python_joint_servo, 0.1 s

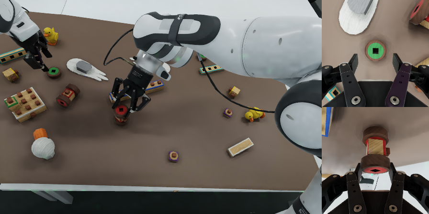R joints 23 25 11 -105 39 107 50, 381 39 74, -58 41 -70, -58 -81 1, 52. L joints -10 10 2 -122 -20 133 95, 572 328 66, 3 -25 -97, -100 -8 -1, 67. Camera 8 11 714, 52 -15 -84, -2 -99 16
right.servo_j([0.394, 0.429, 0.196, -1.830, 0.683, 1.863, 0.879])
right.gripper.move(0.052)
left.servo_j([-0.177, 0.173, 0.040, -2.130, -0.351, 2.327, 1.659])
left.gripper.move(0.067)

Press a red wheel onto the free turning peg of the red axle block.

right.gripper.move(0.068)
left.gripper.move(0.068)
